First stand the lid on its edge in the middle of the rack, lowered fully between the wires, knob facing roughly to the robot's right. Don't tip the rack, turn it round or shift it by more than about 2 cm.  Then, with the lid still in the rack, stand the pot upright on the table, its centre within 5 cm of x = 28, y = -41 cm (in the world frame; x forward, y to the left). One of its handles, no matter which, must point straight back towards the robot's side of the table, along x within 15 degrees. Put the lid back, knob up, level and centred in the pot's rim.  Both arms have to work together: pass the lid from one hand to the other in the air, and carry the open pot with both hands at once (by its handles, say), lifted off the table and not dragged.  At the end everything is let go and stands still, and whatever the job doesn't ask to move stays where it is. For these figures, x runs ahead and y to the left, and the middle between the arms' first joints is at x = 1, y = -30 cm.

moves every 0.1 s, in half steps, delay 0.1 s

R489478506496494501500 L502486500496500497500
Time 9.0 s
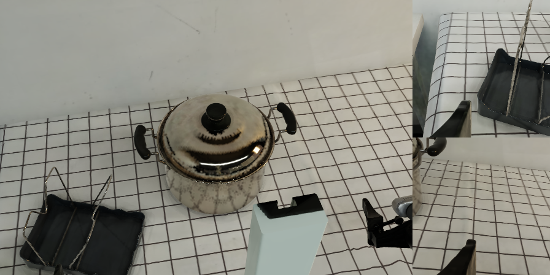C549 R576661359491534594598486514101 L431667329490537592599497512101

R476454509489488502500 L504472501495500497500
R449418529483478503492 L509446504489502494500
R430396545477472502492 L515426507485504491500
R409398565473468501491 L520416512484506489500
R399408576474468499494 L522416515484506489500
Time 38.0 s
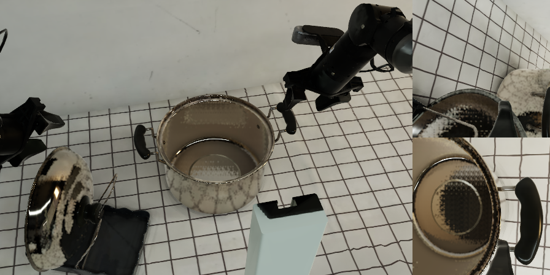C549 R543656404471593522595526519060 L437649386539569561571435528050

L551446533509500559500
L552458525510498553500
L555464519511498549500
L561474512511498545505
L565482509512498543505
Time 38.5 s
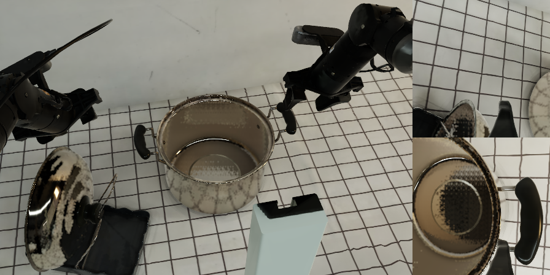C549 R543656404471593522595526519060 L449648389507580559594475523054

L576498505512498543500
L586514499509498545500
L591526492509498547500
L592530488509496549500
L571518492507494536500
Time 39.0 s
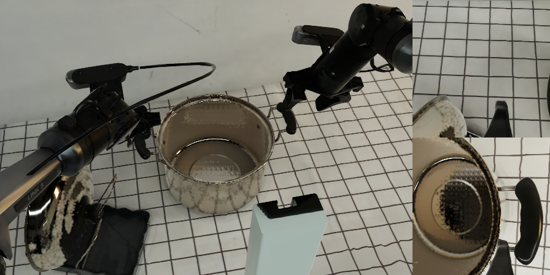C549 R543656404471593522595526519060 L467655387479576562598511519055

L550508496507494524500
L525494499507494507500
L510488502506492499500
L506486501503494495500
L506486501504494493500
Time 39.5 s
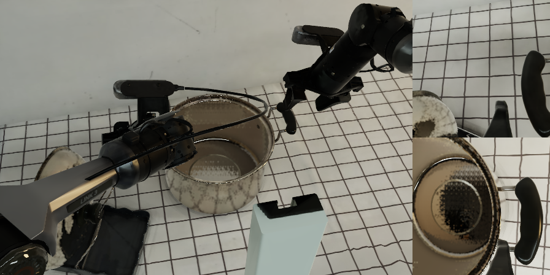C549 R543656404471593522595526519060 L471657386472572564596520519055

L508486502504494493500
L508488502504494493500
L506488501504496493500
L505488503504496493500
L506488501504496493500
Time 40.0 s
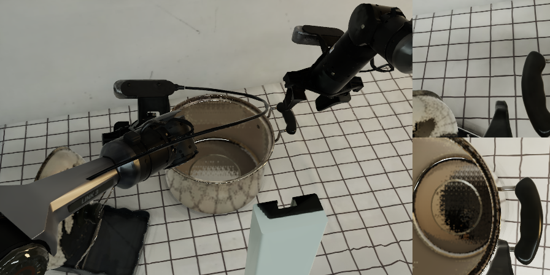C549 R543656404471593522595526519060 L471657386472572564596521519055

L506488501504496493500
L506488501504496493500
L506488501504496493500
L506488501502496492500
L506490501502496492500
L506492501501496494500
L504494499
L502494498
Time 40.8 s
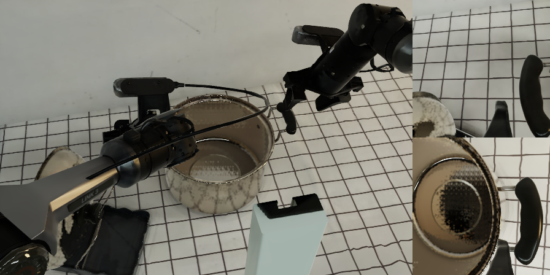C549 R543656404471593521595526519060 L471656387472571564596519520055

L502496498
L502498498
L502498498
L502496498
L502496498
L502498498
L502498498
L502496498
L502496498
R494516501500500500495 L502510511
R487530504500502500495 L500524520501500496500
R480552506500502500491 L497544536501500496492
R475566511500502500491 L492558547501502496492
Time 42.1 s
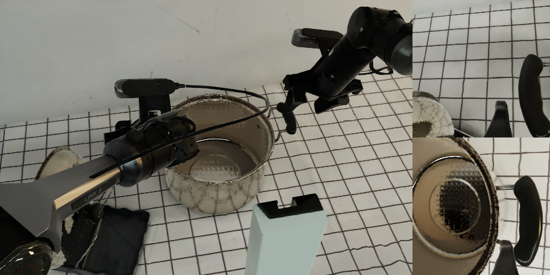C549 R543659404471593521595525518052 L471659389472572564596519520052

R475564513502502500492 L489560545501500496493
R477556512 L489556536
R482538511 L493538523
R486524507 L494526517
R489512506504500501495 L496512509500500498466
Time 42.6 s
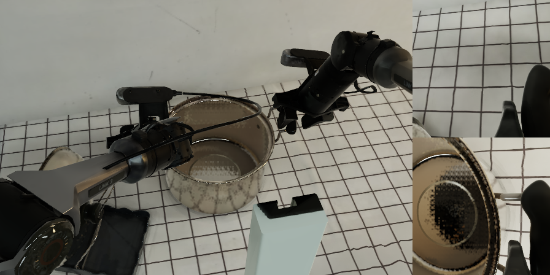C549 R540670406472594521595525517044 L470669395473572564596518520039

R491506504502500500495 L497506505500500498466
R493504503502500500491 L497504504500498498480
R494504501502498500491 L500506502498498498486
R493500503502498500491 L500504502498498498486
R496502501502500500491 L500504502500500498486
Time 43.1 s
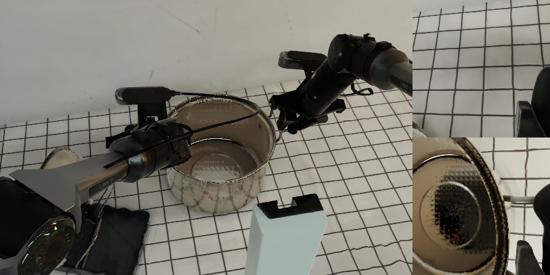C549 R538671406471594520595526518029 L469669396473572564596519520026

R496502501502500500491 L500504502
R500502502502500498491 L500504502
R501502504502500498491 L500504502
R502502502502500498495 L500504502
R502502502502500498495 L500504502
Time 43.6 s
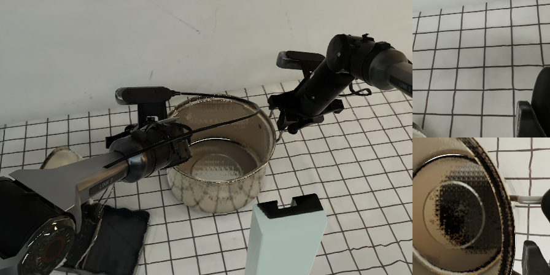C549 R538671406471593520595526518025 L469669396473572564596519520026

R502502502502500498495 L500504502
R502502502502500498505 L500504502
L500504502
L500504502
L502504500
L502504500
L502504500
L502504500
L502504500
L502504500
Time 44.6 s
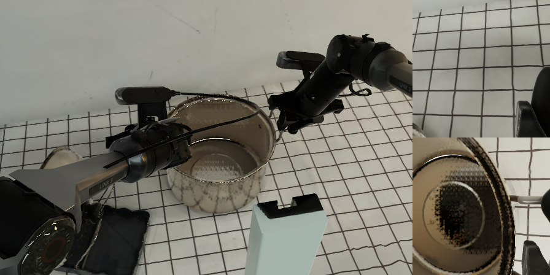C549 R538671406471593521595526518025 L469669396473571565596519520026

L502504500
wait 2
R500490500 L502486498
R500478500 L500470498
R500456498 L500446500
R501438494500502500500 L500420502500502498490
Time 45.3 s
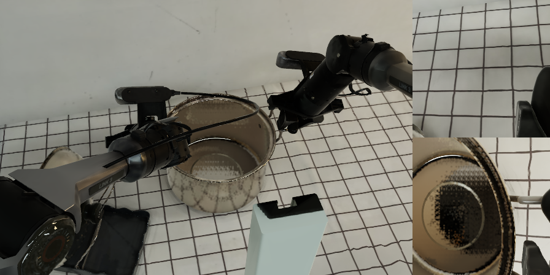C549 R539669406472594520595524518025 L470668396474573563597517519026

R508434471498514502500 L504416511502514498490
R513436447497528504500 L504414519506528501490
R517450426493540503500 L511428529508540502490
R519466414489546504500 L516442534508548502490
R517476407485548505500 L523452537508550502490
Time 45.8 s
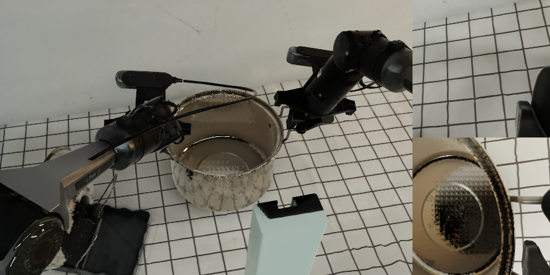C549 R542663396478595522597523500025 L472663399487575565599516501026

R513480403480548506500 L525456536510552502490
R508482402478548508500 L532454535510554502490
R506482401478548508500 L538454536510554502490
R501486402476548509500 L546456536512556502490
R499488402473548511500 L552456535512556500490
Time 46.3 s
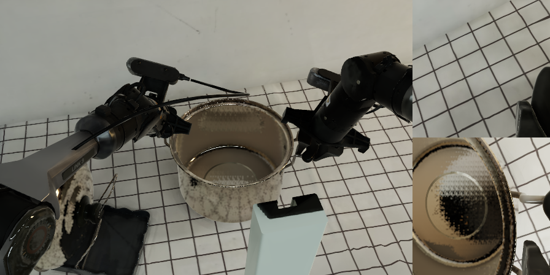C549 R543662378481597517591524467025 L479664404511576564594514468026

R495490405473548513500 L558456534514558501490
R490490406473548515500 L563454533514558501490
R484490407474548519500 L565450529516560501490
R478490406473546521500 L568448526516558499490
R473490409473546525500 L572450519516558499490
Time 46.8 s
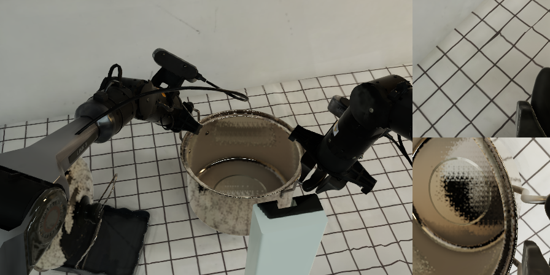C549 R542662362477597511574525437024 L491665409534576555576512437026

R471492411472544527500 L575452513515558499490
R466492416474544529500 L578452509515558499490
R462492417473542531500 L578450508515558499490
R459492422477540532500 L579450502515556497490
R458492426479540534500 L582450496515556497490
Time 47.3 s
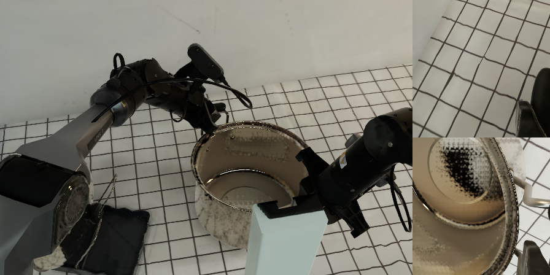C549 R535663347461592508542526413024 L507666410554575537546511412026

R460496435481536533500 L579456491513554496490
R461500441483532533500 L574460488513550495490
R471508453487520524500 L551470490513536495490
R478514465489512516500 L532476494513524495490
R487518475492504511500 L518482500513516495490
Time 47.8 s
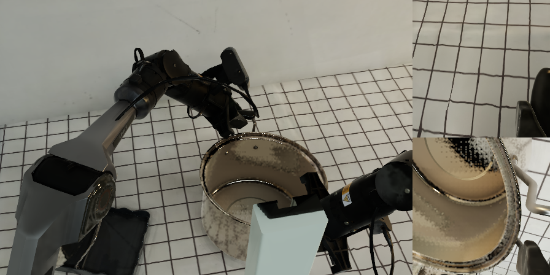C549 R530665340449585513522527406024 L517669409562575525525511404026

R492524478491500506500 L515496499511512496490
R498526479491498502500 L511508498509508496490
R500528478492498500500 L507518497507506497490
R500524478490498500500 L505518497504506499490
R500518478490498500500 L503518495
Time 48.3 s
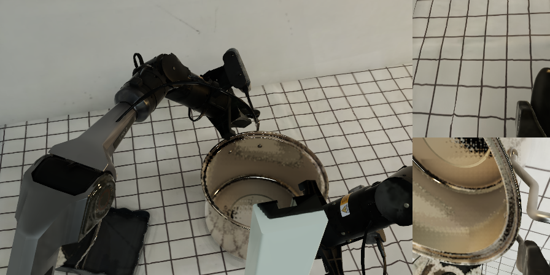C549 R529669340446583515519530406024 L519669410566571527523516404026

R501512476488496498500 L501518494
R503510476488496498500 L499518494
R503510476488496498500 L500518492
R503510476488496498500 L499518494
R502510478488496498500 L499518494
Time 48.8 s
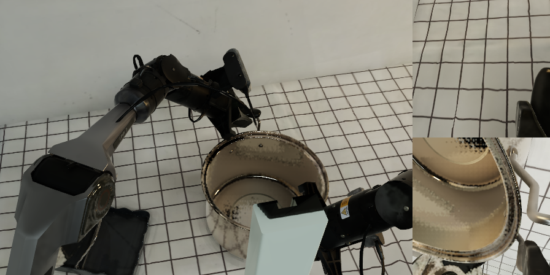C549 R529669340445582515519530406024 L519669410566570527522516404026

R502508478489496496500 L499518494
R502508478489496496500 L499518494
R503508476489498496500 L499518494
R502508478489498496500 L499518494
R502508478489496496500 L499516494
R502508478488496498500 L499516494
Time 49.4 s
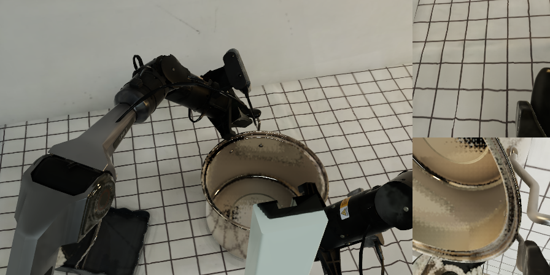C549 R529669340445582516518530406024 L519669410566570527522516404026

R502508478488496498500 L499516494
R502508478489496496500 L499516494
R502508478489496496500 L499516494
R502508478489498496500 L499516494
R502508478489498496500 L499516494
R502508478489496496500 L499516496
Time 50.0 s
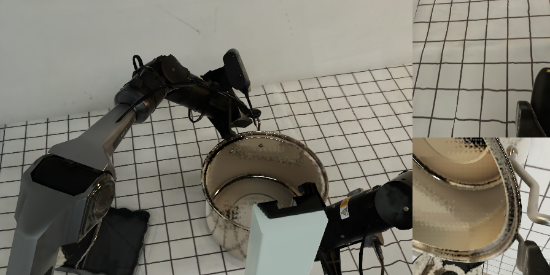C549 R529669340445582515518530406024 L519669410566570527522516404026

R502508478488496498500 L499516496
R502506478488496498523 L499516496497502504521
R504506478489496496523 L499516494497502504521
R502506480491498496513 L499512494497502504515
R501502484492498498500 L500504492
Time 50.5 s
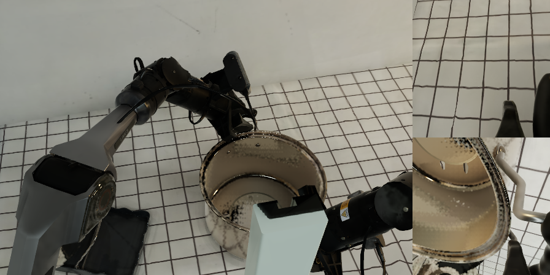C549 R529670339446583513520528406046 L519671410566570527523516404046

R501502486492500498500 L500504492
R500502488492498498500 L498504491
R498500487492498498500 L498504491
R498500487492498498500 L500504492
R500500488494498499500 L500504490
R500500488494498499500 L500504492
R500500488494498501500 L498504491
R505490487492498500500 L496486489
R511480486494498499500 L492468488
R522460482494498499500 L480434480499506504505
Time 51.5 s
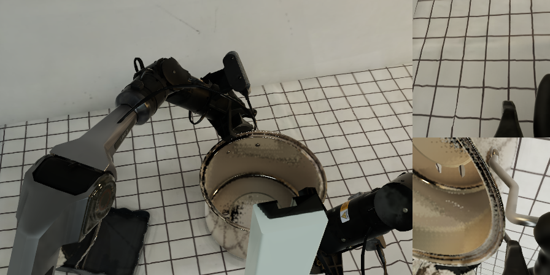C549 R530671338447584512520526406046 L519671410565571527523516404046

R530442484 L469400471501506504500
R546432487504500501510 L435402440503508515500
R553428490514502501510 L408412412508508522500
R562430494528504502518 L387434394511510529500
R568434497535508501513 L379450390512512531500
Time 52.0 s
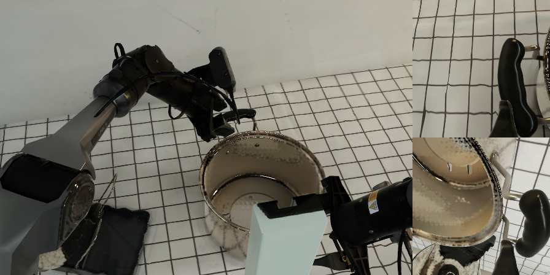C549 R538659338446582520519535408062 L504662397556580523517516403050

R574440499536512501518 L377456394514512531505
R576442499536516501513 L376458396514512531505
R572450496533516500516 L376460396514512531500
R569456493531518500510 L376462396514512533500
R553468490523512498508 L378468396513512537500
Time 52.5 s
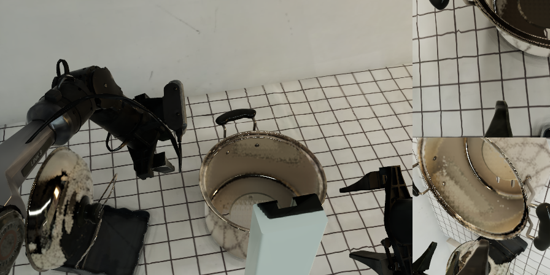C549 R554647340450570550506561421089 L475659374535591524504524403055

R535476487515506499500 L378474396510512541500
R517484487506500499500 L386484406509514545500
R508490489 L392490417509514547500
R502492488 L420492441509510536500
R502492488 L443488458509508528500
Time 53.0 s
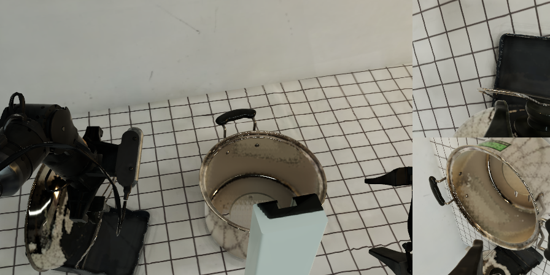C549 R558646340452568555505565424092 L454660357509596526488527405055

R500494488 L470484478505504515500
R500494488 L488480489505502505500
R500494488 L499478494
R500494488 L501478494
R500494488 L501478494
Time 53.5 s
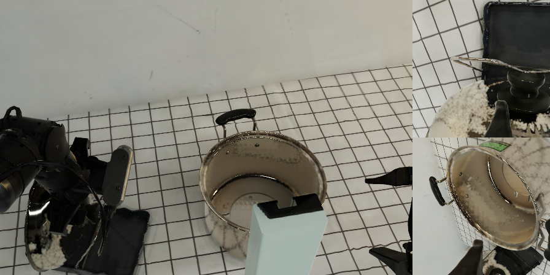C549 R558645340452568555505565424092 L451661356505596527485528405055

R500494488 L501478494
R500494488 L501478494
R500494488 L503476495
R500494488 L503476495
R500494488 L503482495
R500494488 L503484496
R500494488 L503484496
R500494488 L503484496
R500494488 L503484496
R500494488 L503484496
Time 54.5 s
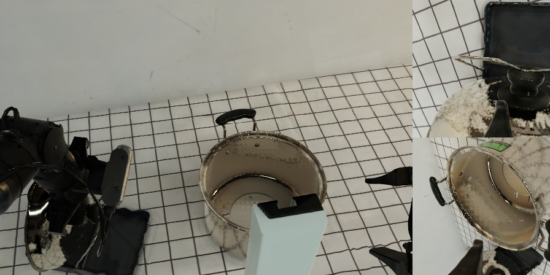C549 R558645340452568555505565424092 L451660356505596528485528405055

R500494488 L502486498
R500494488 L502490500
R500494488 L502494500
R500494488 L502496500
R500494490 L502496500
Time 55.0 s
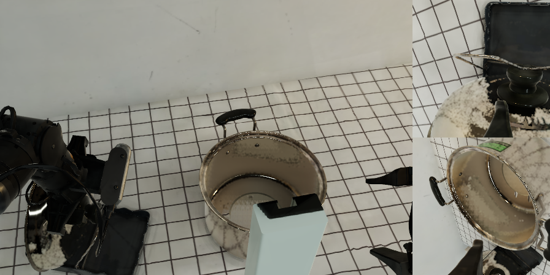C549 R558645340452568555505565424092 L451659355505596528485529405055

R500496490 L502496500
R498496491 L502496500
R498496491 L502496500
R498496491
R498496491
R498496491
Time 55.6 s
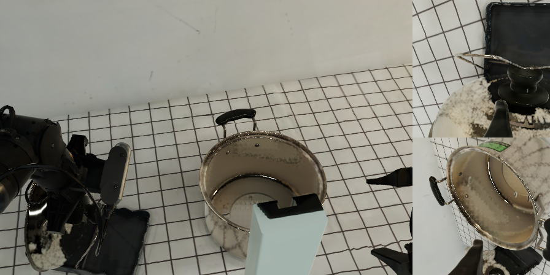C549 R558645340452568555505565424092 L451658355505596529485529405055

R498496491
R498496491
R498496491
R498496491
R498496491 L501522506500498502500
R498496491 L500544512
R498496491 L500574520
R498496491 L501596527499498504500
R497496493 L500592529
R497496493 L501578527
R499496494 L500556518502498502496
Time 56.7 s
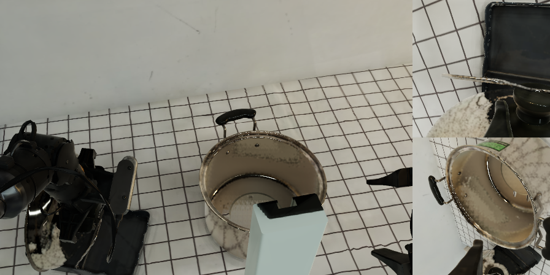C549 R558645339452568555505565424092 L451673360505596529486529405054

R499498494 L500540512
R499498494 L499526506502500502460
R499498494 L497518504500500502460
R499498494 L498516502500500502463
R499498494 L498514502500500502465
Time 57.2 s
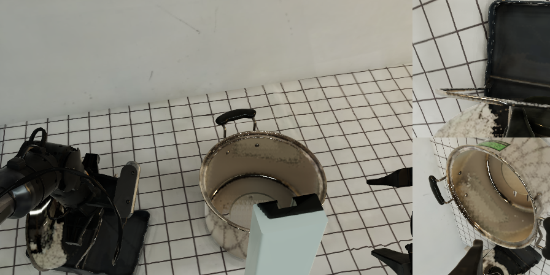C549 R558645339452568555505565424092 L452676361504596529487530405036

R499498496 L498514502500500502465
R498496498 L498514502500500502465
R498496498 L498514502
R497498495 L498514502
R499498496 L498514502
R499498496 L498514502
L498514500
L498512500
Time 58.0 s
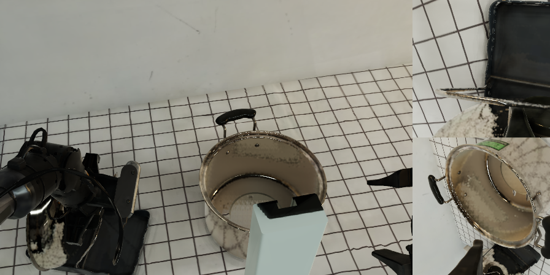C549 R558645339452568555505565424092 L452676361504595530487530406036

L498512500
L498512500
L498512498
L498512498
L498512498
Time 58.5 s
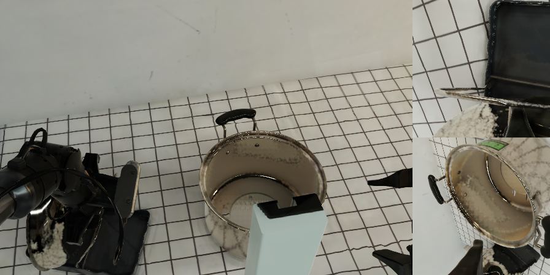C549 R558645339452568555505565424092 L452676361504595530487530406036

L498512498
L498512500
L500492498501502496490
L500472498502502492490
L502430498507502483490
L507390497511500474490
L510352500523496466490
L512336502530494461490
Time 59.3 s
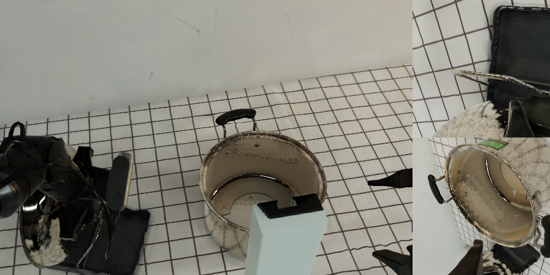C549 R558645338452568555505565424092 L452665361514593533492535407036

L512326502537492458490
L510320502541488457490
L512324513544482454490
L514332521544476452490
L521374547536466452490
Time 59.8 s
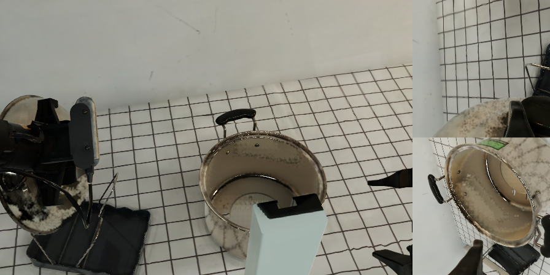C549 R558645338452568555505565424092 L453635364533575557515556418036

L527410571530458453490
L544452597524450452490
L561480612520450449490
L591496606520458443490
L612498594522466439490
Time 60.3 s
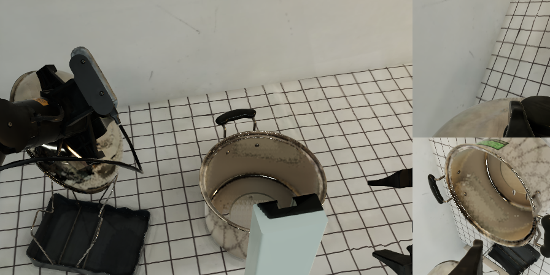C549 R558645338452568555505565424092 L467631384533554577559552438036

L634486564525480436490
L649474542528490432490
L648464513526502434490
L600458502518504449490
L604456488518510449490
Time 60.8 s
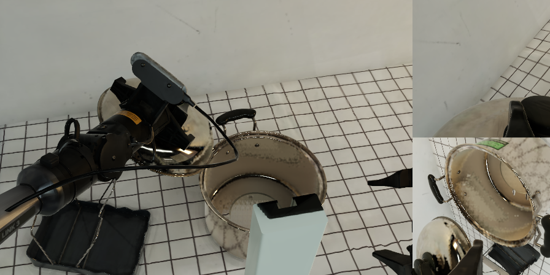C549 R558645338452568555505565424092 L492635390544534583578532446036

L616458470517518448490
L634464453514524440490
L624482443510526441490
L611494443509526447490
L580508455508520459490
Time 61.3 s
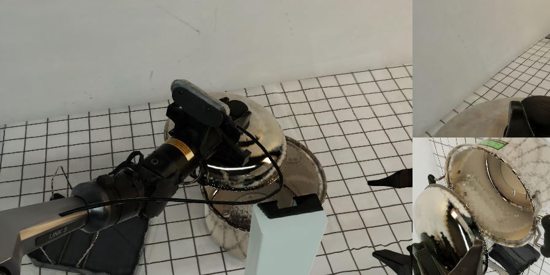C549 R558645338452568555505565424092 L517638381563514576576508436036

L556518466509514467490
L528508481509508477490
L514494491509504484490
L507474497509502487490
L504464499510502490490
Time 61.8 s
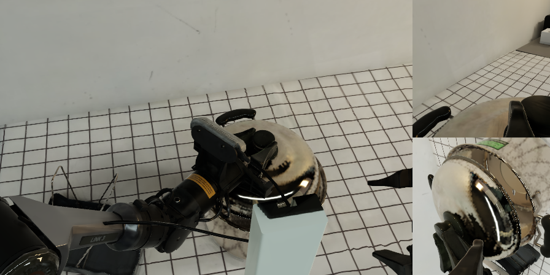C549 R558645338452568555505565424092 L524647377568508573573500432036

L504460499508500491490
L504462501508500491490
L502462500508500491490
L502462500508500491490
L502462500508500491490
L502462502508500491490
L502462502508500491490
L502462502508500491490
L502462502508500491490
L502462502508500491490
L502464502507500493490
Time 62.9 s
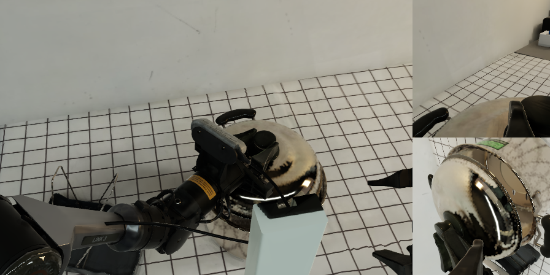C549 R558645338452568555505565424092 L524646377569506572573499431036

L502468500507500493490
L500476500505500495490
L500480500
L500482500
L500482500
